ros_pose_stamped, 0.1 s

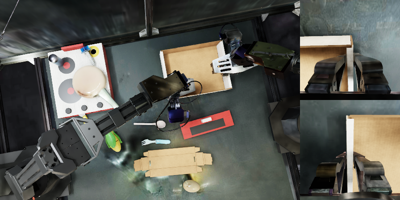R 239 -251 19, -1 0 -100, 1 100 0, 8. L 210 -29 17, 0 1 -100, 3 100 1, 8. Camera 131 54 767, 7 -2 -100, -19 -98 0
right_pose: {position: {x: 0.2385, y: -0.2508, z: 0.0190}, orientation: {x: -0.007, y: -1.000, z: 0.000, w: 0.003}}
right_gripper: {position: 0.0079}
left_pose: {position: {x: 0.2095, y: -0.0290, z: 0.0172}, orientation: {x: -0.017, y: -1.000, z: -0.007, w: 0.002}}
left_gripper: {position: 0.0076}

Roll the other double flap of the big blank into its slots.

right_pose: {position: {x: 0.2361, y: -0.2453, z: 0.0199}, orientation: {x: -0.007, y: -1.000, z: -0.001, w: 0.003}}
right_gripper: {position: 0.0000}
left_pose: {position: {x: 0.2071, y: -0.0244, z: 0.0174}, orientation: {x: -0.020, y: -1.000, z: -0.007, w: 0.004}}
left_gripper: {position: 0.0000}
